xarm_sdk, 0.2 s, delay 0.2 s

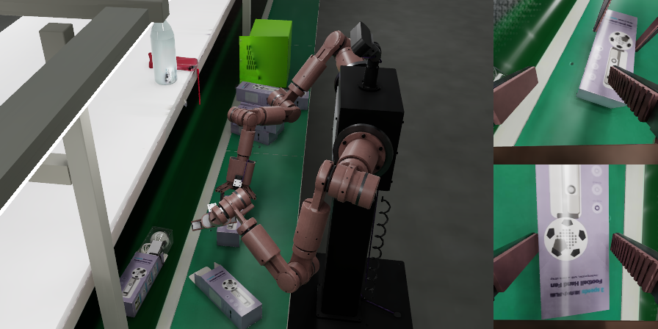R 369 61 59, 14 38 -92, 99 1 16, 80. L 415 177 95, 21 -69 -70, -94 -34 6, 80. Camera 114 1551 1291, 11 -82 -56, -99 -14 0
right.set_servo_cartesian([368.6, 61.2, 58.7, 170.3, -21.7, 93.9])
right.set_gripper_position(837)
left.set_servo_cartesian([414.7, 177.5, 94.5, 175.2, -45.5, -66.4])
left.set_gripper_position(836)

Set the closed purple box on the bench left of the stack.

right.set_servo_cartesian([365.3, 63.0, 40.5, 179.9, -21.8, 90.6])
right.set_gripper_position(849)
left.set_servo_cartesian([434.2, 186.3, 94.3, 174.7, -42.0, -58.0])
left.set_gripper_position(850)
